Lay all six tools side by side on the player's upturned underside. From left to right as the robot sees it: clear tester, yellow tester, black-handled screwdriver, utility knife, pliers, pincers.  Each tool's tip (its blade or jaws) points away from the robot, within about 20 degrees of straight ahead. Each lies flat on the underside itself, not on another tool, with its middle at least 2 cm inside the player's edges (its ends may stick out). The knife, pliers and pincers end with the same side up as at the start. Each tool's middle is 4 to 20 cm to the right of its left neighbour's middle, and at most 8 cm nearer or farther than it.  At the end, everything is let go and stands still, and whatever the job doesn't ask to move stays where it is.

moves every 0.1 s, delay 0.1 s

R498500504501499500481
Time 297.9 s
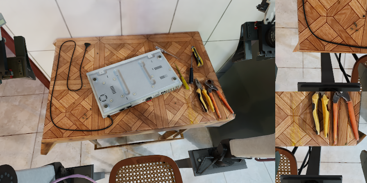C563 R593593331493587549599501512087 L418594306494589545599499515087

R495500508501497500481
R485503525503492500469
R475507541505487501480
R464514556508481502479
R458519561509477503489
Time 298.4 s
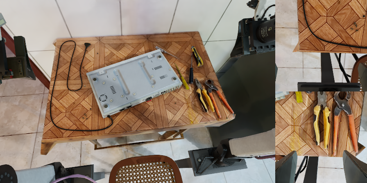C563 R589595340490585551598500519048 L418594306494589545599499515087

R453528561508474504493
R451539560506473504500
R451548560505472505500
R450551559505472506500
R450553557505471506500
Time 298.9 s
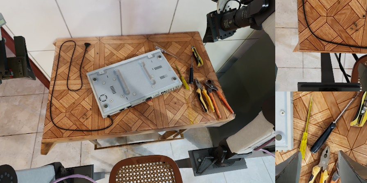C563 R573609369471577557588498547040 L418594306494589545599499515087

R449553556505471507500
R451549554506472507500
R452540554509474509500
R457532546509477509500
R460528541508479508500
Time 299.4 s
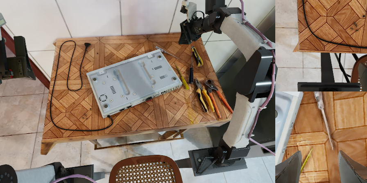C563 R559636393450572548570501571040 L418594306494589545599499515087

R467523530507482507500
R472520522506486506500
R479511513505489505500
R483504509505492505500
R485496506505494504500
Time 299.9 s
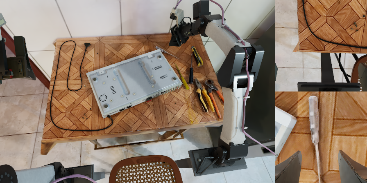C563 R551650403440568542559502581040 L418594306494589545599499515087

R487494503503495504500
R489496501501496503500
R489496501502496503500
R489496501502496503500
R489496501501497503500
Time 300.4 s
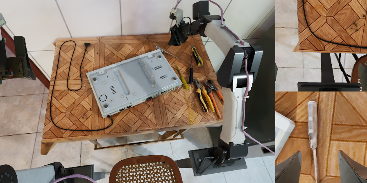C563 R551649404438566542557500582040 L418594306494589545599499515087

R491497501501497502500
R493497501
R497499500
hold
hold
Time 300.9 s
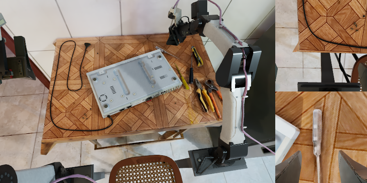C563 R548648404436565541555501584040 L418594306494589545599499515087

hold
R498509498498500500500
R496518495496500499500
R493530496496499499500
R490539498497499499500
R493545497496499499500
R498549493495500499500
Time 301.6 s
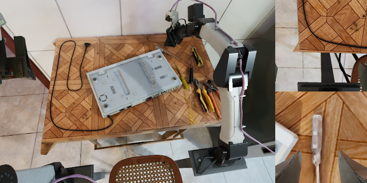C563 R545654405435564541553500585040 L418594306494589545599499515087

R501543493495501499500
R503534493496501499500
R502521497499501500500
R501513500501501500500
R502511498
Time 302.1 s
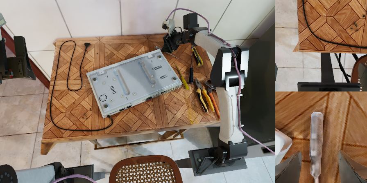C563 R544664406435563541553499585040 L418594306494589545599499515087

R502511495
R503512493496501499500
R503512493496501499500
R502512493496501499500
R502511494497501499500
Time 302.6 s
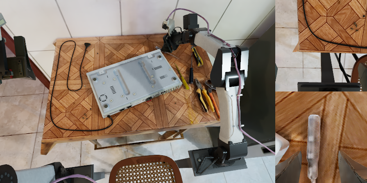C563 R544665406434563542553499585040 L418594306494589545599499515087

R502507496
R502502499
R501498501
R501498501
R501498501
R501498501
R501498501
R501498501
R501498501
R501499501
hold
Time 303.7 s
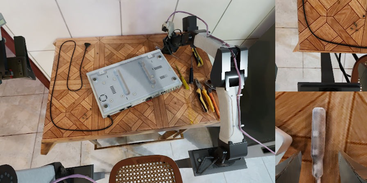C563 R544667405435564540553501585040 L418594306494589545599499515087

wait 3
R501499500500500500461
R500499500500500500461
R500498499500500500482
R499498499499499501487
R499499499499499501487
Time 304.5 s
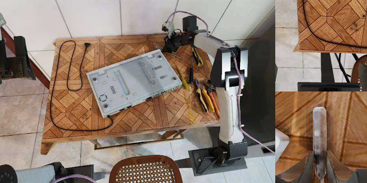C563 R545667405436565541554500584014 L418594306494589545599499515087

R499498499500499501487
R498473506505499502490
R497449512509499502490
R497432512509499502490
R497416513511500503490
R494412508511498503490
R491415500509496502490
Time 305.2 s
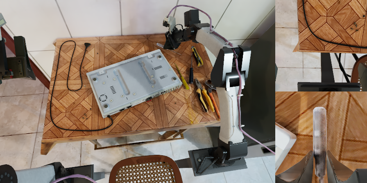C563 R545658405436566539554502584014 L418594306494589545599499515087

R478428484507490502490
R464440471506483502490
R448457455506476502490
R439468449507471504490
R437473442507469504490
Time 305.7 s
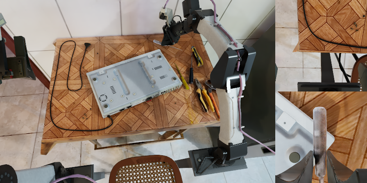C563 R535644393432568527541505591014 L418594306494589545599499515087

R439478439506469505490
R441480440507469505490
R442480440506469505490
R442478440507469506490
R442478441507469507490
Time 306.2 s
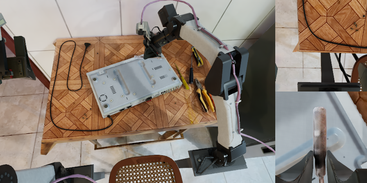C563 R511643367427568498504507600014 L418594306494589545599499515087

R445486445507470508490
R447493449507472508490
R457506464506478508490
R467520474504483507490
R481532488502489506490
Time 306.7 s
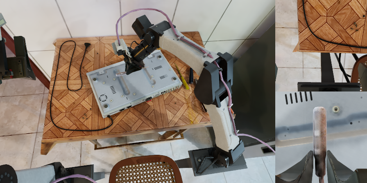C563 R491643345430567476470503595014 L418594306494589545599499515087

R493542493499494503490
R498538496498496502490
R498531496498497501490
R497519498499497502490
R497513498499498502490
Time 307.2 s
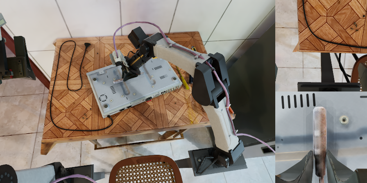C563 R489655343430566473464501593014 L418594306494589545599499515087

R497510498499498502490
R497509498499498502490
R496507499499498503490
R496507499499498502490
R498507498498498502490
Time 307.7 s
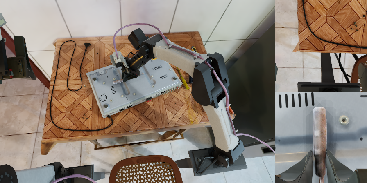C563 R488656343429565473464500593014 L418594306494589545599499515087

R498505498
hold
hold
hold
hold
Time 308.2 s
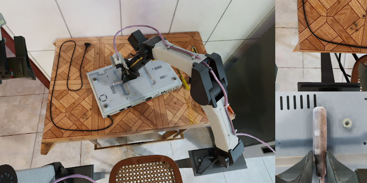C563 R488658342429564471463501593014 L418594306494589545599499515087

hold
hold
R501500501500500499519
R501500501500500499519
R501500501500500500516
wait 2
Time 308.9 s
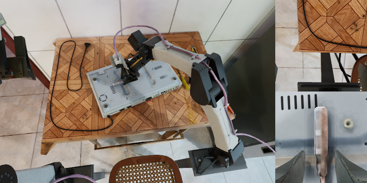C563 R488658342429564470462501593032 L418594306494589545599499515087

hold
R497480505504500502500
R493461509506500504500
R494446509507501505500
R495439509507501505500
R503444504504504502500
R507445506505506502500
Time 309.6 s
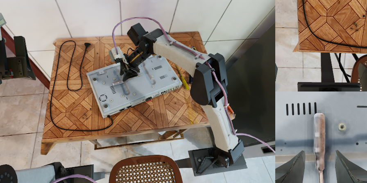C563 R487648343429564470462501593032 L418594306494589545599499515087

R519460507503513499509 L504500502500502500483
R528468509503520497509 L508500504500504500483
R544478512502529494515 L522503513500512500474
R556487515499536491510 L537507521501520500483
R565490517498542489510 L551517530501528501482
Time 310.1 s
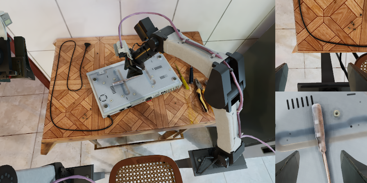C563 R494642344426565484478499598047 L422594308497589546600499508059

R568489519498546489505 L559526533500533500491
R569487521498548489500 L563537533498535500495
R569485522498549490500 L564543533498536500500
R569487522498550490500 L564548531499537500500
R570488522498550491500 L565550531499538500500
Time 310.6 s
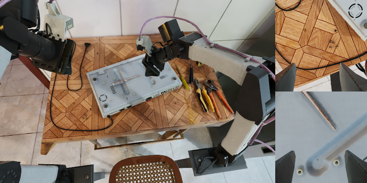C563 R518642350437575518530503595054 L447606323517588545593501464046

R571489522498550491500 L565552529499538500500
R571490522498551492500 L566553529499539500500
R572493521497551493500 L565551528499539499500
R573496518496551493500 L565548528500539499500
R573499517496550494500 L556537527502534498500
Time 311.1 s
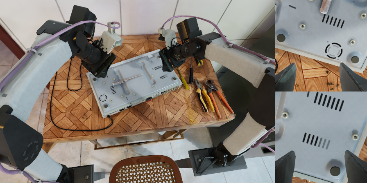C563 R543644357464584540577503563054 L473629336535589529565499424046

R572500517497550495500 L549524527505529497500
R571502516497549496500 L533511520506520496500
R570506516495549496500 L523505515505513496500
R561508516496543497500 L514499509504508496500
R552506518498538497500 L511495508504505497500
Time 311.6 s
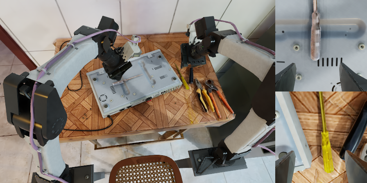C563 R569648362493590542599502511054 L485641342542589517541498409046

R536498515501528497500 L510494507503503497500
R524493513503519497500 L509494506503503497500
R515491510504512497500 L509494506502502497500
R512490508504509497500 L509495506502502497500
R512491508504507497500 L507496504502502498500
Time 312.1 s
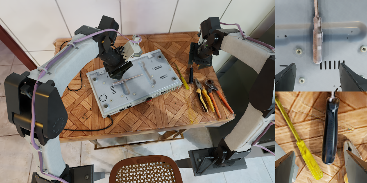C563 R577651364504592538599502486054 L487641343544588518539500408046

R512491508504506497500 L505499502
R511491508504506497500 L502500501
R511491507504505496500
R509492507503504497500
R506493505503503498500
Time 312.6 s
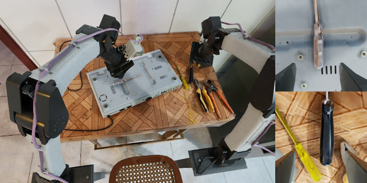C563 R579651365507592539598500482054 L488640344545587518538500407046

R503495503
R501498500
R500498500
R499498500
R499498500
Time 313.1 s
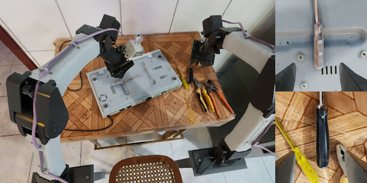C563 R581649366509591541598499480054 L488640344545587518537500407046

R499498499
hold
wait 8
R500502498
R500502499
hold
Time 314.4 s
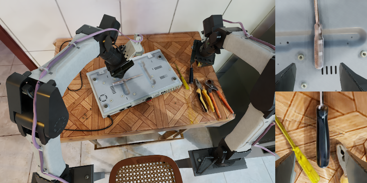C563 R581649366509591541598499480054 L488640344545587518537500407046

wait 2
L499507497498498500500
L497515493495497501500
L497529492495496502500
L497542491494496502500
L496547489493497502500
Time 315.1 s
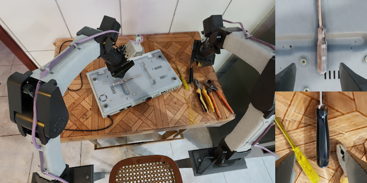C563 R581649366509591541598499480054 L489643345546586521538502408046

L495547488494497503500
L495540489495498502500
L495533489495498502500
L497523494497498502500
L499516498499498501500
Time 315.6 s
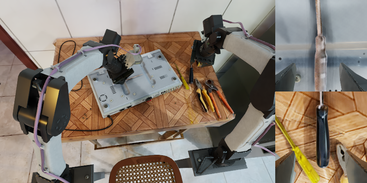C563 R581649366509591541598499480054 L489655345546586521539501408046

L498513496
L496513492496498502500
L496513489495498502500
L496513490495498502500
L496513490495498502500
L496513490495499502500
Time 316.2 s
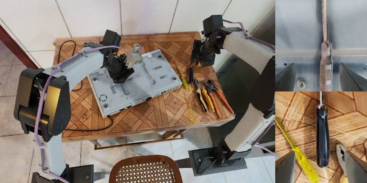C563 R581649366509591541598499480054 L489656347547585523540503408046

L496511491496499502500
L497507494
L498503496
hold
hold
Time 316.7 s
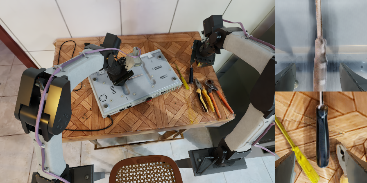C563 R581649366509591541598499480054 L488659345545587520541500409046

hold
hold
L501499500500500500460
L501499500500500500460
L501499500501500500473
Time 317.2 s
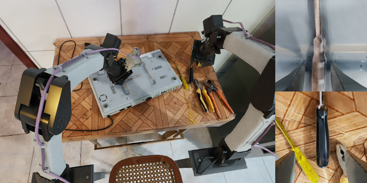C563 R581649366509591541598499480054 L488659344545587520541500409021

L501499501501500500486
L500498501501500500486
L501498501501500500486
L503477508505500498490
L506456515509500497490
L505443514509500497490
L505432516510499496490
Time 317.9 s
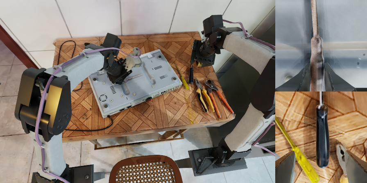C563 R581649366509591541598499480054 L488658344544588519541499409014

L499438511509494496490
L494448506507488496490
L484467500504477498490
L476482495501468498490
L469494490498461499490
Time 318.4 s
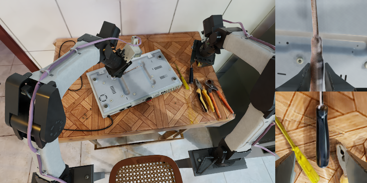C563 R581649366509591541598499480054 L487645344542586527552502415014

L466499489497457500490
L464494493499454499490
L463488496502453499490
L463483498503452499490
L463483499504452499490
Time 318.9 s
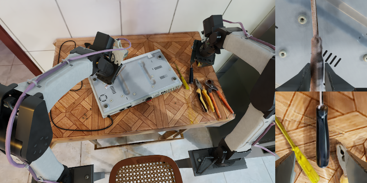C563 R581649366509591541598499480054 L477649338523589539587499450014

L464486500505453499490
L465489499505455499490
L470498501506463499490
L475507503506471499490
L482514504505481500490
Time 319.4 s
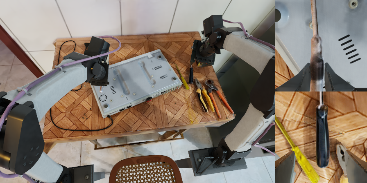C563 R581649366509591541598499480054 L467650335501589545600501498014

L487517504504488500490
L490516504503493501490
L491516503501495501490
L491512503501496502490
L492508503501497502490
